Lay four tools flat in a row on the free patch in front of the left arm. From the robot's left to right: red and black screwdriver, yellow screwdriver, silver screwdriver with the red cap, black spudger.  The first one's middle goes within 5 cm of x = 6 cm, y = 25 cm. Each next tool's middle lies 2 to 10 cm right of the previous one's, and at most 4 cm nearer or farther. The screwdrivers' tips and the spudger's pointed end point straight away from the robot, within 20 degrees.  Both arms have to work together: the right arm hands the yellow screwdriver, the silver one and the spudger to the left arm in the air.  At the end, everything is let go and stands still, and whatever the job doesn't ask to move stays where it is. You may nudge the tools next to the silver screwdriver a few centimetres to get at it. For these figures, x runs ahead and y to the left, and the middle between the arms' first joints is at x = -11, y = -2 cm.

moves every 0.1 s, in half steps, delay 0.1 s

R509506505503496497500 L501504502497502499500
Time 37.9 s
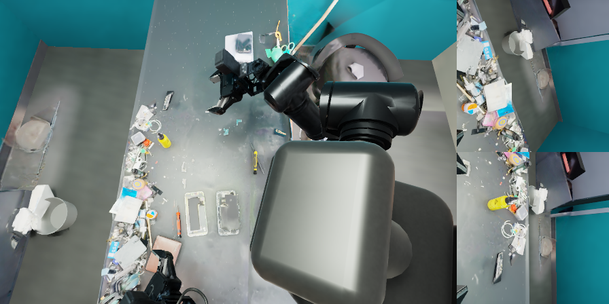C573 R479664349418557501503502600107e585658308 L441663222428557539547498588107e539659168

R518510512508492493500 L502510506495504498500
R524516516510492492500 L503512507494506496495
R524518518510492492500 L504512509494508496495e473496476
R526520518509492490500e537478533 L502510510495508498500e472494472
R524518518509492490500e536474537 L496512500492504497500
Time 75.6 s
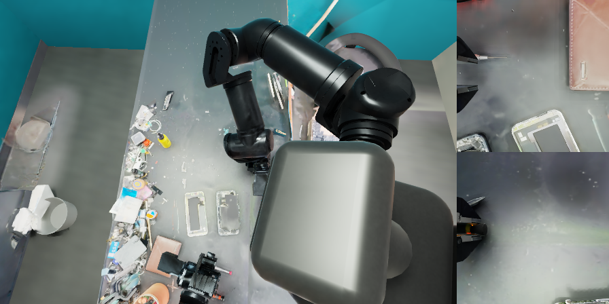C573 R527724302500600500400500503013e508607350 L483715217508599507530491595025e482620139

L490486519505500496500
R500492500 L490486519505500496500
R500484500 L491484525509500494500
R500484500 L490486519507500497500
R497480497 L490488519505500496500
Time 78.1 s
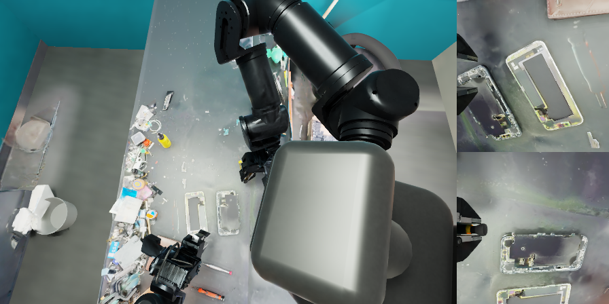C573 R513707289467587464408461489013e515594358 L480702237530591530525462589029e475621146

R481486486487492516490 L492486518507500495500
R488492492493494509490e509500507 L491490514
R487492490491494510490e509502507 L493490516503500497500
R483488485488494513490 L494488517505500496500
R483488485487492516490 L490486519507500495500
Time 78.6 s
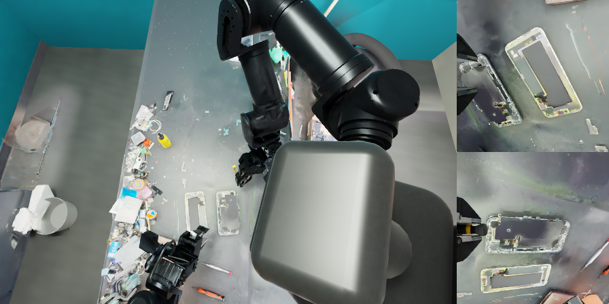C573 R509704284460579453415449488013e516593359 L480699241534588534524457587029e474621148

R487492490492494512490 L493488514505500496500
R489492489491494510490 L493490514506498498505
R486488480488492513490 L494488517505500496505
R483488483487492516490 L495486519507500495500
R490492487491494510490 L493490516
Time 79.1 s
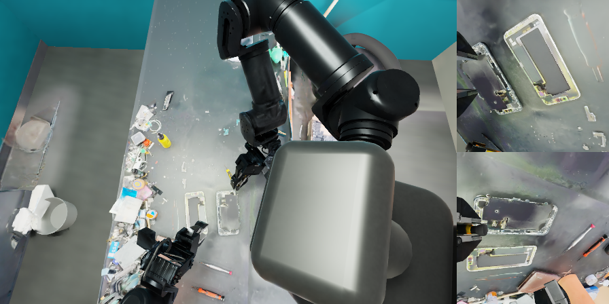C573 R504701280454567442423437488013e516594359 L479696245538584538521452585034e473622150

R491494488491494510490 L494490513503500497500
R486488482486490514490 L494486517505500496500
R484490482486490514490 L492486518507500495500
R489494487491494510490 L493490514505500496500
R488492485491494510490e505512502 L493490514506500498500
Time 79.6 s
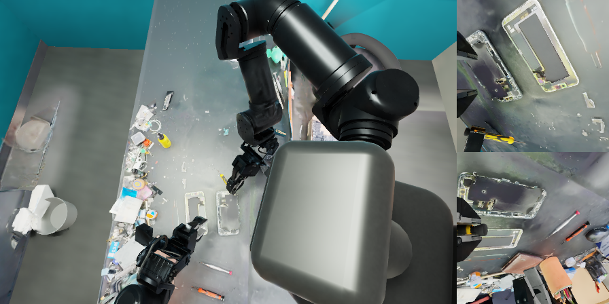C573 R501698277451556433431428490013e515595359 L478694248541581541519448583034e472622152

R484486481488492513490e504514500 L494488517507500495500
R480486482487492516490 L493486520507500495500
R486492486490494513490 L493490516
R488492485489494511490 L495488515503500497500
R486486480486492514490 L494486517505500496500
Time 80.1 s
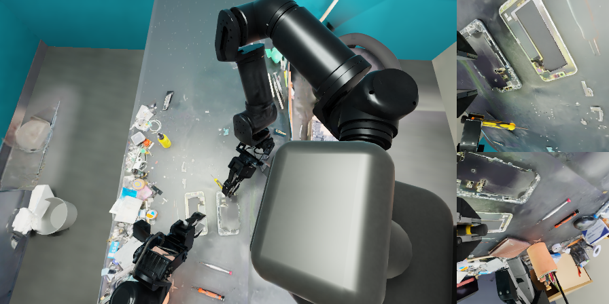C573 R497695273450543425441420494013e515598358 L478692252544578545517444581034e470623154

R483486479487490516490 L492486518507500495500
R487492484491492510490 L493488514505500496500
R487490484489494511490 L493488516505500496500
R484482482486492514490 L494482522505500496500
R486482480487490516490 L492480524507500495500
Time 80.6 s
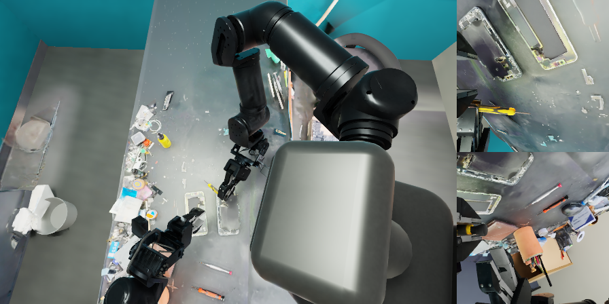C573 R493692269451529418451413499013e514601356 L477689256548574548515440578034e469624157

R488488485492492512490 L492484518e500510511
R490488485489494511490 L492486518506500498500e502510510
R486482482486492514490 L496482523507500495500
R486482480487490516490 L494480524507500495500
R488488485491494510490 L494484517
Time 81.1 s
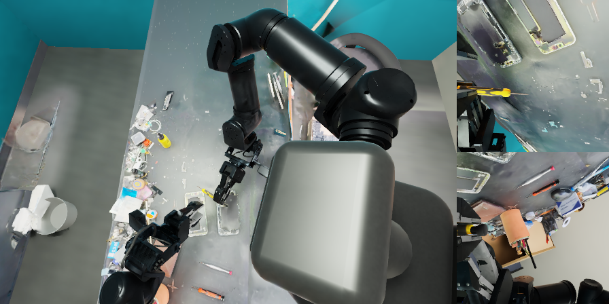C573 R490687266454514412462408505013e512603354 L476685261551569551513435575034e468625160

R490490487492494507490 L493486516503500497500
R492486486491494510490 L493486516503500497500
R494492490494496507490e502510499 L495492510
R498498494 L497496503
L498498501
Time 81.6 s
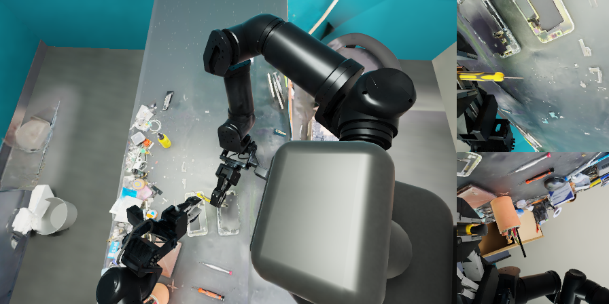C573 R488685263457505410468406509013e510605352 L476683264553567552511433574034e467626163

L498498501
L498498501
L498498501
L498498501
L498498501
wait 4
L506508509
L512516515
L511514511
L513516510
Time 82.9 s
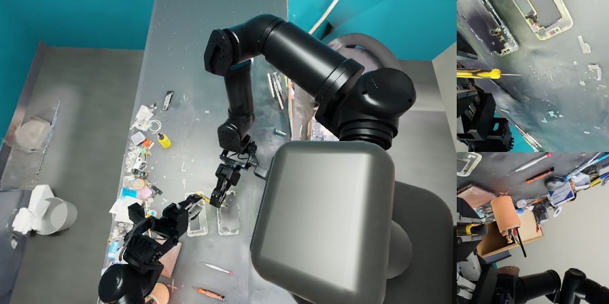C573 R487685263457505410468406510013e511606352 L476684266552567553512433573034e467627164

L516522513
L521524515
L514518509
L511516506499500498486
L511516506500498500486
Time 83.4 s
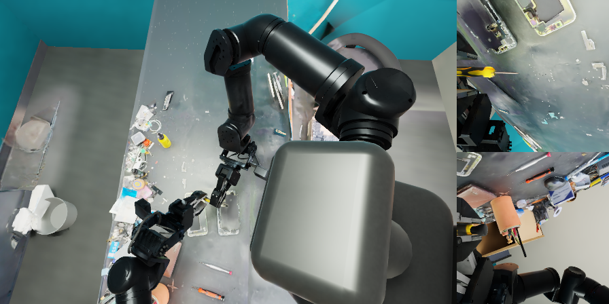C573 R487685263457505410468406510013e511606352 L479687269552567553511433573032e468629166

L510512505500500500470
L509506501499500498478
L505500502501500497488
L505500502501500497488
R502500499500500500518 L505500502501500497488
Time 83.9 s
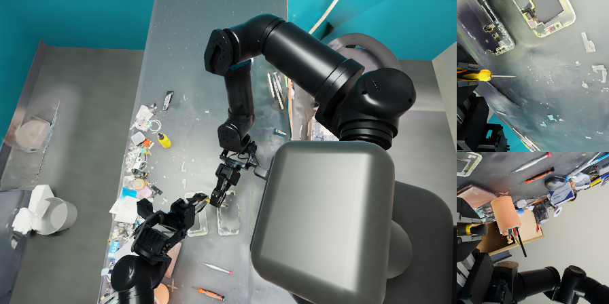C573 R487685263457505410468406510013e511606352 L480689269552567553511433574013e468630167

R502500499500500500518 L505500502
R505500507505502496516 L500494496497500503490
R508500514508502493506 L490492487492500507490
R508500525512504491505 L489492477492500507490
R509502529515506490500 L491500471491500510490
